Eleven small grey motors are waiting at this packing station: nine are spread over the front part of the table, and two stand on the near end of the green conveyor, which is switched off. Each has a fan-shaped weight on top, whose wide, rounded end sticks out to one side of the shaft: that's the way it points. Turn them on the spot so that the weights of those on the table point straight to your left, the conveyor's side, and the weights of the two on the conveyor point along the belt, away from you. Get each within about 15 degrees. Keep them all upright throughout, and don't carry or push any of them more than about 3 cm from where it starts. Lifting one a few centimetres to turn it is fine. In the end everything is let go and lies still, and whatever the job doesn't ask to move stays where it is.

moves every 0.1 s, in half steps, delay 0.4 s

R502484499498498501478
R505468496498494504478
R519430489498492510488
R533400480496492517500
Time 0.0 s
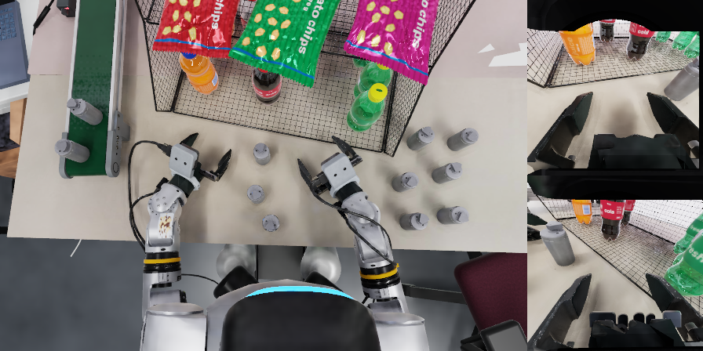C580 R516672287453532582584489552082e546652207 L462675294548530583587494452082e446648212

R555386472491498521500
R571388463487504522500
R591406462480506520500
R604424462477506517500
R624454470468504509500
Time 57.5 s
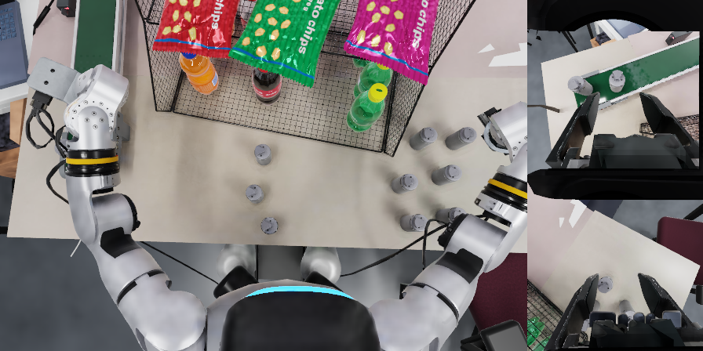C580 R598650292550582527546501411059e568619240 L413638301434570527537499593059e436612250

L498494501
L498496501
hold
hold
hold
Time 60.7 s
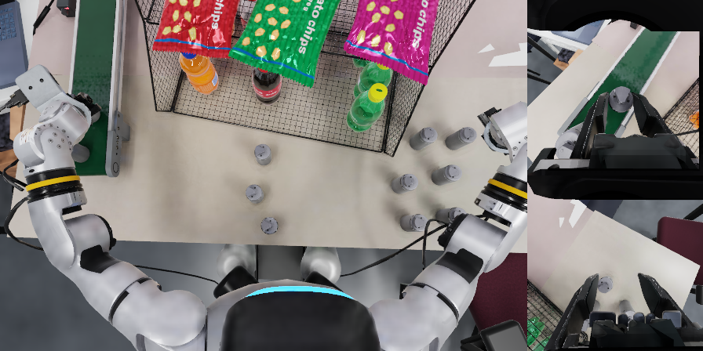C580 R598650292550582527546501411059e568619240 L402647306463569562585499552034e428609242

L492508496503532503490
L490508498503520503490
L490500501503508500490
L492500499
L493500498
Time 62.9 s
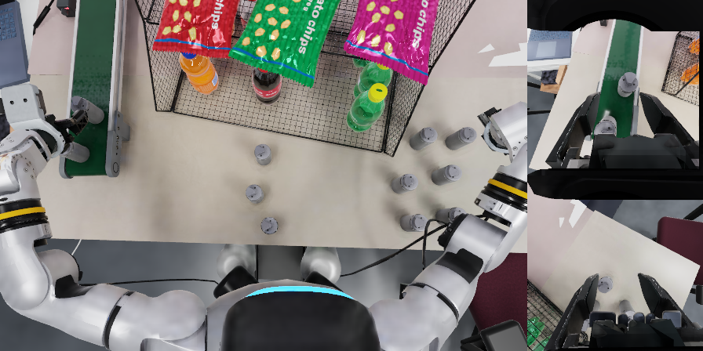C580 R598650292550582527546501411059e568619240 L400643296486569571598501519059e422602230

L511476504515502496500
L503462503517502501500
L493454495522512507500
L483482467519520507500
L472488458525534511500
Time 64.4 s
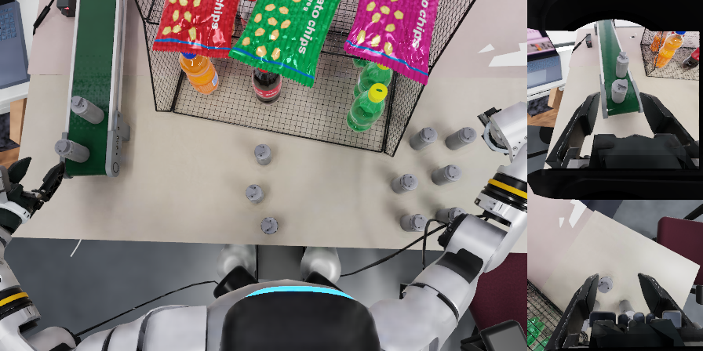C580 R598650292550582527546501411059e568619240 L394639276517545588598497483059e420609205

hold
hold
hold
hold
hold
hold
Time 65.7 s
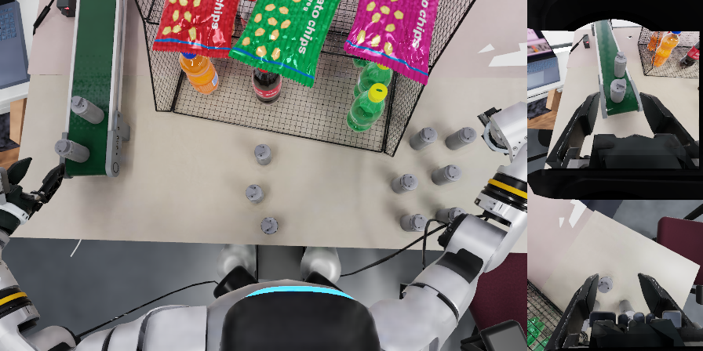C580 R598650292550582527546501411059e568619240 L395640277519544588598497481059e420610206

L500540513494500502489
L498526507494500502489
L498514501497500503471
L501508502498500501476
L501506502498500501487
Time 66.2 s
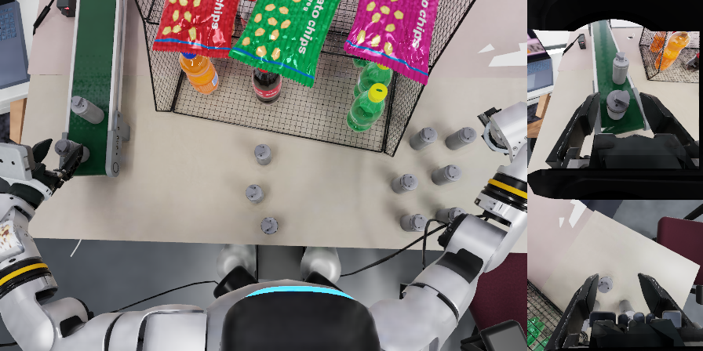C580 R598650292550582527546501411059e568619240 L397647286519542588598496480059e420614214

L503506500497500500492
L503506500497502500492
L503506500497502500492
L500496500498492501490
L500488500500484500490
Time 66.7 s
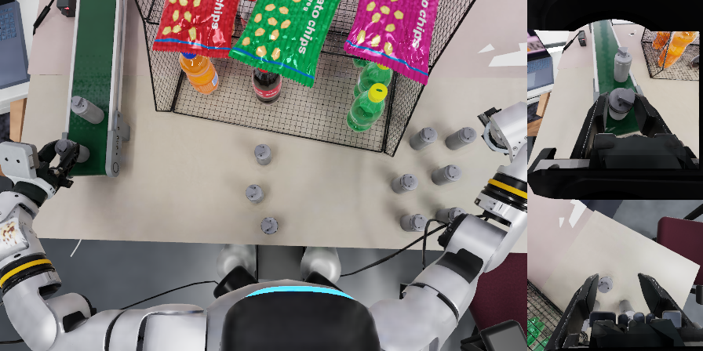C580 R598650292550582527546501411059e568619240 L397649287518544588598497481034e420616215

L499486498499466498490
L497482503500450497490
L497482505502438499490
L498482507504434499490
L497482505506432500490e512546505
L494484502504432502490e515552521
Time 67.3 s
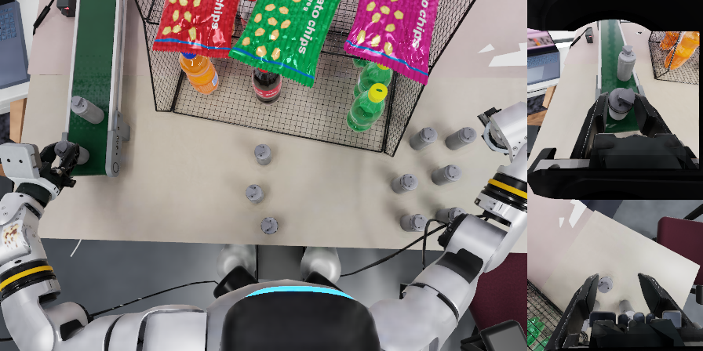C580 R598650292550582527546501411059e568619240 L396649286506546588600498494034e420615212

L494486500503428503490
L490488495501424504490
L495496491500418503490
L494496490497412503490
L494496487498404504490
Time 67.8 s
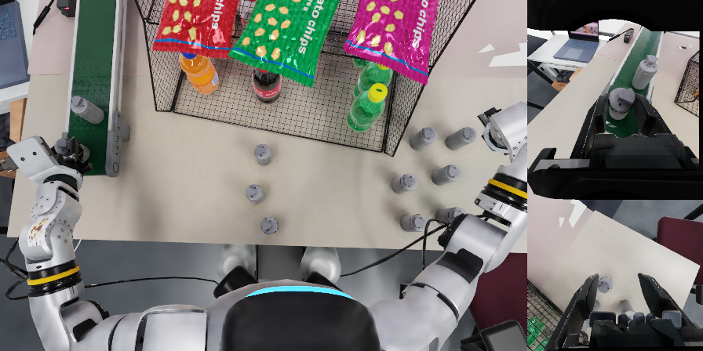C580 R598650292550582527546501411059e568619240 L396648287461546580589497545034e423623212

L490498482497400505490
L492504481495410507490
L491504484495422507490
L493506485496446508490
L495506491498466507490
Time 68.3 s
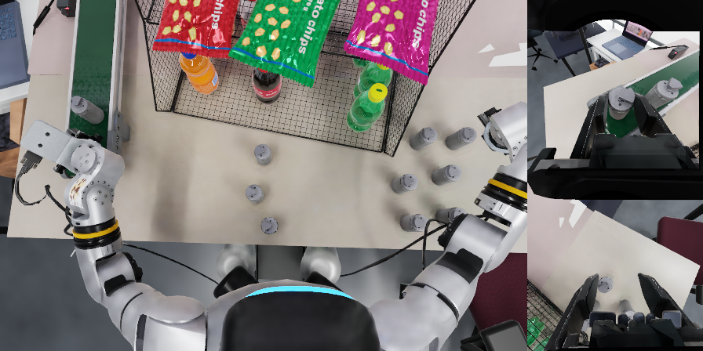C580 R598650292550582527546501411059e568619240 L397647287421546540543497590034e431632229

L497500497499484508490
L499500498497492505490e515502511
hold
hold
hold
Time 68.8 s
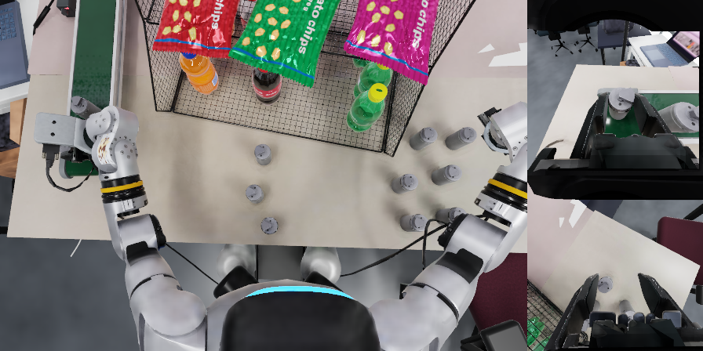C580 R598650292550582527546501411059e568619240 L397649286411546501501499600034e440631243

hold
hold
L503498500497502503526
L503496500497502503526
L510490505498504504518
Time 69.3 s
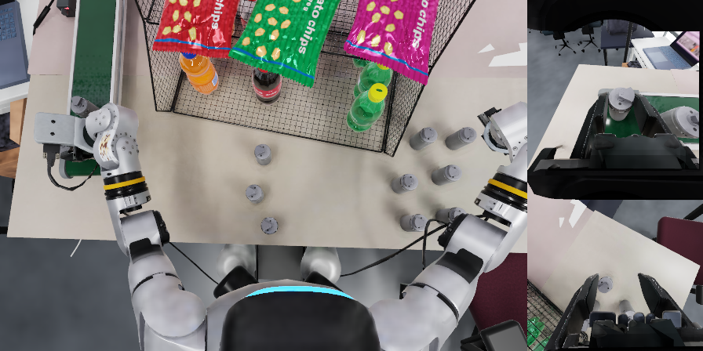C580 R598650292550582527546501411059e568619240 L396649285411545498496498600034e441631245

L513484510
L530468511
L543454511
L551420507504500507500
L548396501503500513500
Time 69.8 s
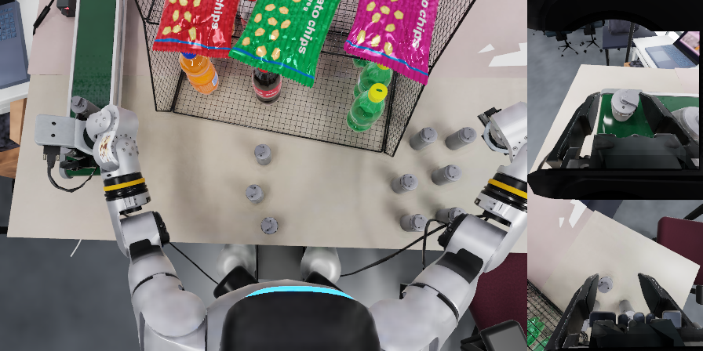C580 R598650292550582527546501411059e568619240 L396650284411545496496501600059e442631245

L537420497501498510500
L521452490498496504500
L510478497
L510482505
L506482508502504506500
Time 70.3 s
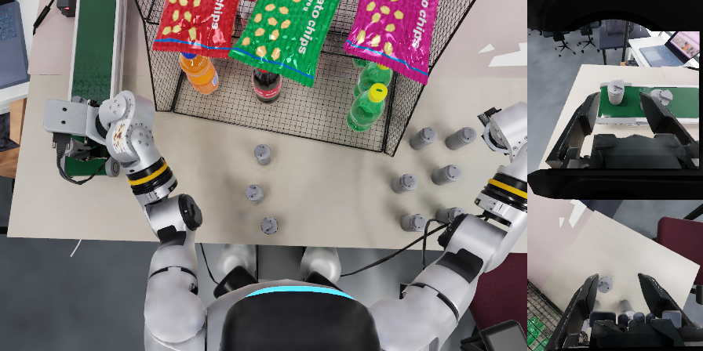C580 R598650292550582527546501411059e568619240 L407639287411545499498499600059e454632251

L509482511502504506500
L509482511504504505500
L509484513504504505500
L506486510504504505500
L505490506
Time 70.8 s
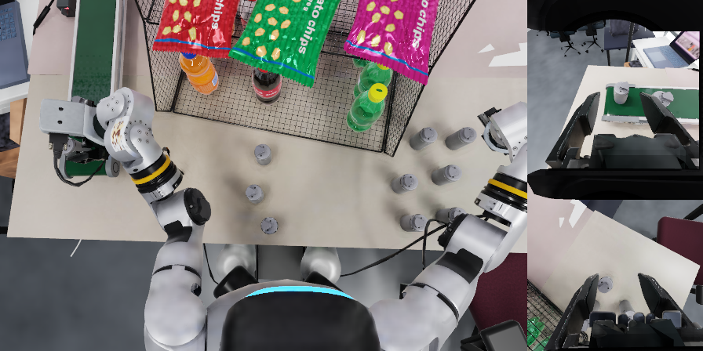C580 R598650292550582527546501411059e568619240 L408637284411546495495502600059e458630253

L503494503
hold
hold
hold
hold
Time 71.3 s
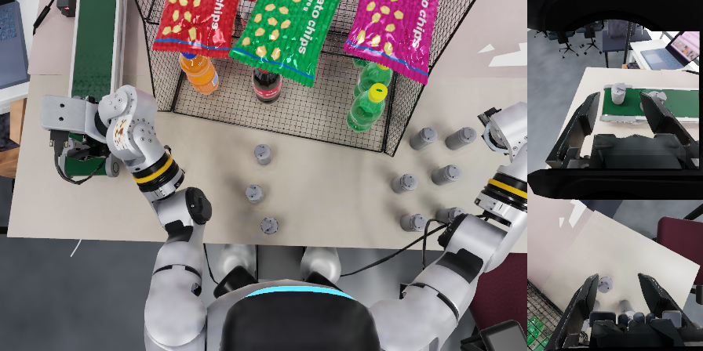C580 R598650292550582527546501411059e568619240 L409635286410544497497500600059e458630254

hold
hold
hold
hold
hold
